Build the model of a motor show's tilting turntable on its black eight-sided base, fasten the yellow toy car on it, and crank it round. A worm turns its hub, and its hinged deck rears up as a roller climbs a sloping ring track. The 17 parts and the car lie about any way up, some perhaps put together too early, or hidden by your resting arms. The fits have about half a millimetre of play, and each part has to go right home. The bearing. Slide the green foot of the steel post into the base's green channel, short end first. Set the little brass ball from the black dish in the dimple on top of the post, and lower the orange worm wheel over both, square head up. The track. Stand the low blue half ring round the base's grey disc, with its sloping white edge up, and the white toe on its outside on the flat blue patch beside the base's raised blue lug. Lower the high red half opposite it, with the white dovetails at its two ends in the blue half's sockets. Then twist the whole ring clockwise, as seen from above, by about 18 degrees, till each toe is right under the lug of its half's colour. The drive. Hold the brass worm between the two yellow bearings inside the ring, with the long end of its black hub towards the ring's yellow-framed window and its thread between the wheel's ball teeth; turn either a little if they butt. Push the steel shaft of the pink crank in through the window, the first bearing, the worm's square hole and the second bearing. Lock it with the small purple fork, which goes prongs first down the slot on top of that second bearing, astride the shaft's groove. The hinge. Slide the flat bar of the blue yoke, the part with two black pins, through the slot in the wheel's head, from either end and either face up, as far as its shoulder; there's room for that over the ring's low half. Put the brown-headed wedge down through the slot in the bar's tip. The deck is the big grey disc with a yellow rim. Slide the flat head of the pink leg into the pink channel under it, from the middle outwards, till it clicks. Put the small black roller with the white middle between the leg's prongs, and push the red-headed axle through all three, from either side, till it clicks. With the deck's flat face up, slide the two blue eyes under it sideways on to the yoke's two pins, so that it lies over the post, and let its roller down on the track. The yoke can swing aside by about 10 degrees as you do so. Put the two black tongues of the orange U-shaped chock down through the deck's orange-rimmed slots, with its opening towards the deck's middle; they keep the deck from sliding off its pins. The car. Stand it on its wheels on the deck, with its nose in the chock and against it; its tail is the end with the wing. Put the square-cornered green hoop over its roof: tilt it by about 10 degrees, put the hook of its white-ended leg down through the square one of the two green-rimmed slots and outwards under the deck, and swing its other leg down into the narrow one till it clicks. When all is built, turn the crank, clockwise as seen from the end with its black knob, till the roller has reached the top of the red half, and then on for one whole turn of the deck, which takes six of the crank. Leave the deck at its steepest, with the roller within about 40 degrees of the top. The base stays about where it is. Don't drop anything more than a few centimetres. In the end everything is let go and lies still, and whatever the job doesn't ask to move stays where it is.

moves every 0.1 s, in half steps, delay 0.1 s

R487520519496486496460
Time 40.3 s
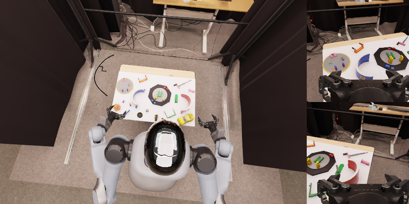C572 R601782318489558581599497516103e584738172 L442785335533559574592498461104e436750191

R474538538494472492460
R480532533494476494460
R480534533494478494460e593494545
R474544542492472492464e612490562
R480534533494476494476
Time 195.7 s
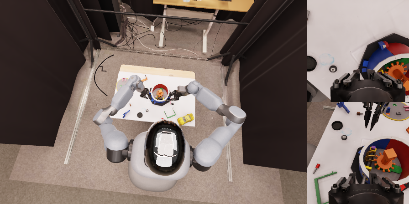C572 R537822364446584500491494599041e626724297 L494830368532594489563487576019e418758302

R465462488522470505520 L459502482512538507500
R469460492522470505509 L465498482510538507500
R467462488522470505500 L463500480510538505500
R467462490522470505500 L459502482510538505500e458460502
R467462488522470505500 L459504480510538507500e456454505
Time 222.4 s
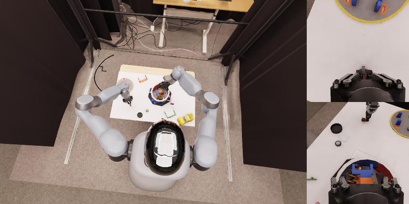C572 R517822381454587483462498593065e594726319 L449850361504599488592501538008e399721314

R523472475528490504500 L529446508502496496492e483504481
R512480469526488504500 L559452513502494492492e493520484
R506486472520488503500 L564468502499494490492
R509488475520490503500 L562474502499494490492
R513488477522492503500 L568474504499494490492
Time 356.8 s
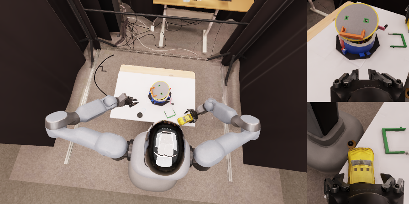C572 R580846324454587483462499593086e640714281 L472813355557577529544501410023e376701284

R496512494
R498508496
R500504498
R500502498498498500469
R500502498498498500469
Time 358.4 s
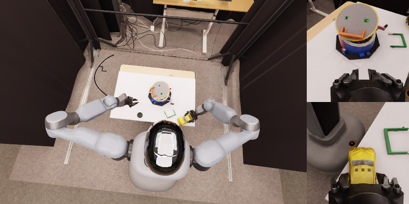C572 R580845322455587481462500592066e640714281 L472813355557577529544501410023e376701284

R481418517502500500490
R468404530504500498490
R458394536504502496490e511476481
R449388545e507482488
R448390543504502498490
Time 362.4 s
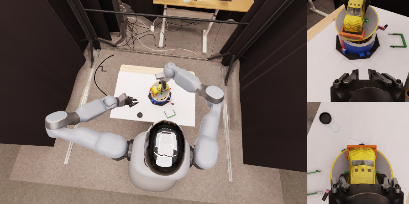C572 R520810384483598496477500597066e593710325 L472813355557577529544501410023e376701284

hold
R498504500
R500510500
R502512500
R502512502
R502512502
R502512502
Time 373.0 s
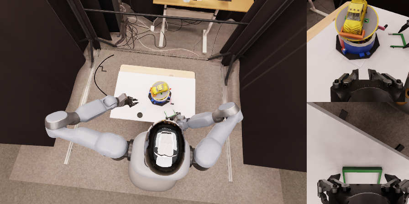C572 R546852335479587545409500459103e621719304 L472813355557577529544501410023e376701284

R500500500500500500470
R500500502500500500477
R500500502500500500485
R500500502500500500485
R500498502500500500485
R500498502
R500500500
R500500500
hold
R496474498
R492448496
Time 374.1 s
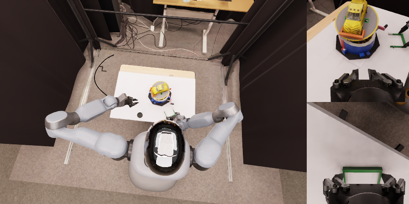C572 R546851335479587545409500459089e622718304 L472813355557577529544501410023e376701284

R484422499496502502490
R480414501492506504490
R477412513485514511490
R477416517477520513490e533458474
R476414527477524515490e529464474
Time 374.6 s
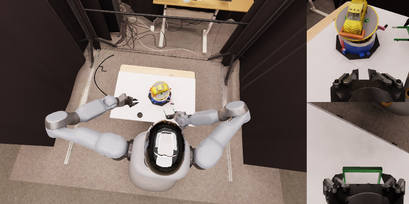C572 R542834334479590538406492466089e626708303 L472813355557577529544501410023e376701284

R476416527477524515490
R476422527477524515490
R476424531477524515490
R476432533475524515490
R478436539477524513490
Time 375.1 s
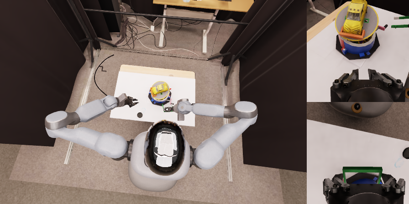C572 R536816338472594520404473491089e630700299 L472813355557577529544501410023e376701284

R478440541477524513490e496494504
R476442539477524513490e494500506
R476446539475524513490
R474448538475524513490
R475452546477524513490
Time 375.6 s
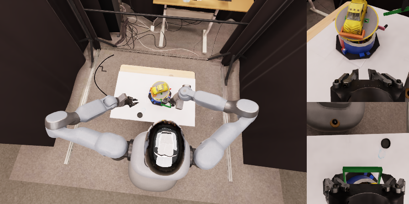C572 R529802346463593504409463520089e629698301 L472813355557577529544501410023e376701284

R477458545475524513490
R477466547475524513490
R477472553477524513490
R475478552475524513490e475524523
R475482550473526514490e475528521
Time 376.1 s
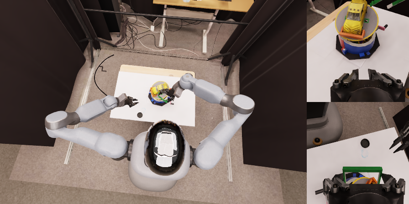C572 R522793356451587491421460547089e623698307 L472813355557577529544501410023e376701284

R473482550473526516490
R475482552475524513490
R475488556475524513490
R473492558473526514490
R476498562473526514490
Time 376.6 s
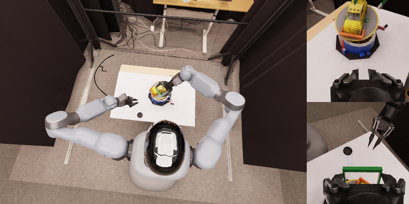C572 R514788367437576483439466572089e615704313 L472813355557577529544501410023e376701284

R476502566475526513490
R489502545484516507490e471534512
R505522526492508502490e484534503
R509532516496504504490
R506532508
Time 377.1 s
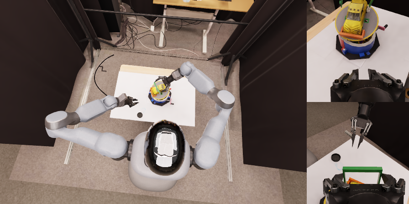C572 R511791377429568481452474584089e607712317 L472813355557577529544501410023e376701284

R508524506
R508520504
R508522502
R506518502
R504510502
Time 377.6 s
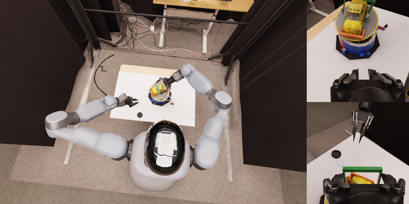C572 R512797378429568481453474584089e606716318 L472813355557577529544501410023e376701284

R504510502
R504510502
R504512500
R504512500
R502510500
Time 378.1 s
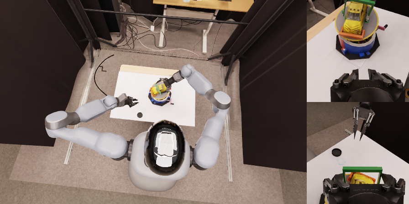C572 R513800378429568481453474584089e605717318 L472813355557577529544501410023e376701284

R502504500
hold
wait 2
R500502504
R500504506
R500506506
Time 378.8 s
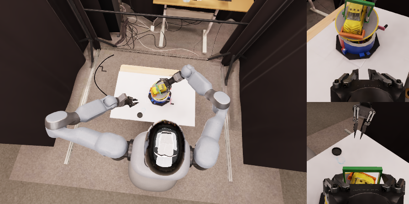C572 R514801379429568482453474584089e604718318 L472813355557577529544501410023e376701284

R500506506500502498490
R500504504
hold
hold
hold
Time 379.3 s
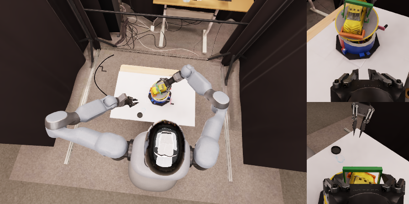C572 R514802380429568482454474585089e604718318 L472813355557577529544501410023e376701284

R500502500
R502506500
R508508502
R514510503
R516510503
R516508503
R518508503
R520506505e506512494
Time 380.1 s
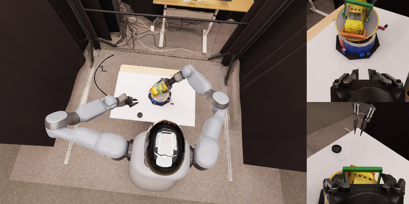C572 R516803380429568482453474584089e603719318 L472813355557577529544501410023e376701284

R518506503e506512492
R516508501
R514508499
R514508499
R514508497
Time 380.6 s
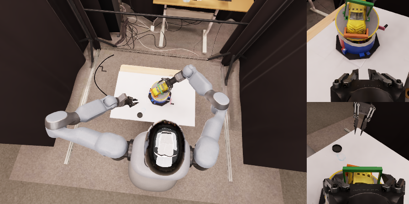C572 R517803380429568482454473584089e604720317 L472813355557577529544501410023e376701284

R514508497
R514506497
R514506497
R514506497
R512508499
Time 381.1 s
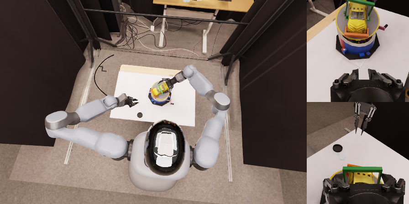C572 R518803380429568482454474585089e605720317 L472813355557577529544501410023e376701284

R510508499
R510512499
R510512499
R508510500
R508508500
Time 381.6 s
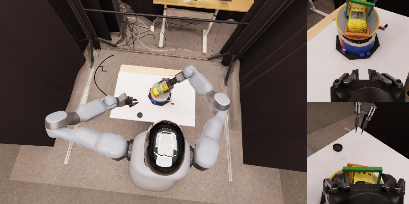C572 R519804380429568482454474585089e605721316 L472813355557577529544501410023e376701284

R508508500
R510510499
R500500500
R500500500500500500490
hold
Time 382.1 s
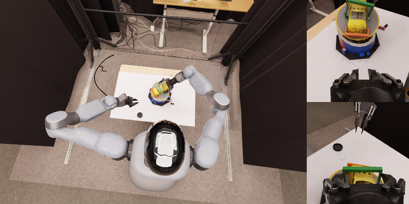C572 R518804380429568482454474585089e605721316 L472813355557577529544501410023e376701284

hold
hold
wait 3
R500502498504502492490
R500508496505502486490
R498506494505500486490
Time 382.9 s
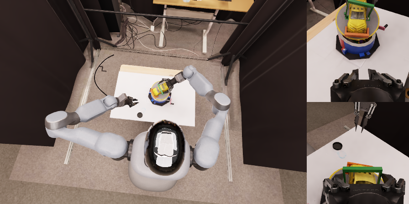C572 R518805380431570484454474585089e606720316 L472813355557577529544501410023e376701284

R496504496505500488490
R500506498504498492490
R502506498
R504506500
R504504500
